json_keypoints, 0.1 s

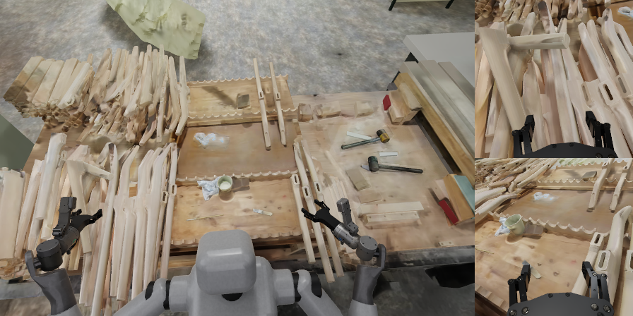R 311 -342 213, 79 54 -28, 52 -84 -16, 72. L 320 564 250, 81 3 -59, -1 -100 -8, 72. Camera -95 -15 1206, 56 -3 -83, -5 -100 0
{"right": {"points": [216.6, -407.3, 247.3, 287.5, -303.4, 220.6, 335.4, -381.0, 205.8]}, "left": {"points": [223.7, 559.8, 320.6, 319.8, 517.6, 246.3, 321.2, 609.7, 253.2]}}

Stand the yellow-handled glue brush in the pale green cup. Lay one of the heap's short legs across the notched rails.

{"right": {"points": [244.2, -365.5, 208.1, 305.1, -252.8, 196.3, 361.5, -323.3, 176.7]}, "left": {"points": [259.8, 597.3, 305.3, 361.3, 571.9, 230.5, 349.0, 663.0, 239.9]}}
